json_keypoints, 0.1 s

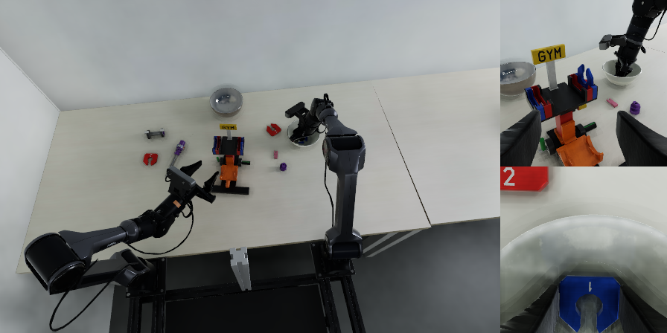R 490 -289 21, 17 13 -98, 55 -84 -2, 45. L 264 76 213, 76 -61 -23, -63 -77 -5, 60. Camera -156 -33 998, 47 -3 -88, -9 -100 -1
{"right": {"points": [469.4, -304.7, 138.6, 472.0, -261.5, 22.1, 507.5, -316.1, 20.8]}, "left": {"points": [172.6, 149.0, 240.7, 238.8, 45.3, 211.1, 289.3, 107.4, 215.1]}}

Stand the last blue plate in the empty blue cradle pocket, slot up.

{"right": {"points": [468.8, -305.6, 141.5, 483.5, -281.0, 24.5, 494.7, -298.1, 24.1]}, "left": {"points": [173.0, 147.8, 242.4, 240.7, 45.1, 214.3, 289.2, 105.7, 217.1]}}
